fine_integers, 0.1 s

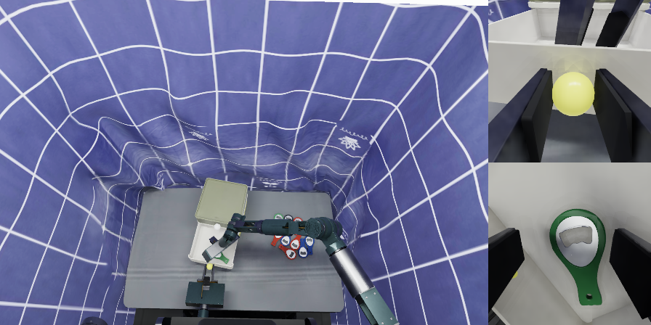R 343 112 113, -1 26 -97, 64 -74 -21, 60. L 272 135 108, 97 -3 -24, -3 -100 -1, 26. Camera 74 -3 1414, 49 0 -87, 2 -100 1
34251,11222,11279,-27110,-9930,-1167,5996,27248,13484,10833,24667,-444,19228,2587

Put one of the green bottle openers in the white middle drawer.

34607,10132,15429,-27425,-9500,-1170,5945,27267,13502,10833,24661,-444,19239,0
